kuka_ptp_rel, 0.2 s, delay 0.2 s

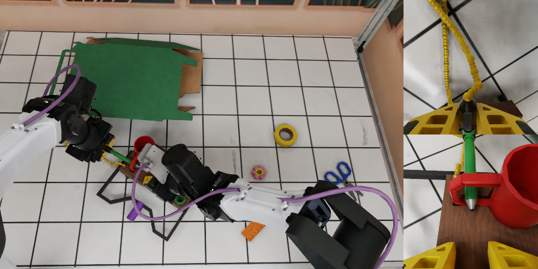R joints 53 105 53 11 -5 -7, 283 68 63, 40 64 -66, 86 -51 3, 26. L joints -14 103 71 -46 11 -73, 349 185 72, 16 -23 -96, 83 -50 25, 13. Camera 1 -4 859, 44 -5 -90, -3 -100 5

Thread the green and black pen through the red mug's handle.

R: PTP_REL {A1 0.03, A2 -0.06, A3 0.28, A4 -0.52, A5 0.22, A6 -0.10}
R: GRIP(25.4)
L: PTP_REL {A1 -0.67, A2 0.08, A3 -0.02, A4 -0.13, A5 0.79, A6 -0.57}
L: GRIP(0.0)
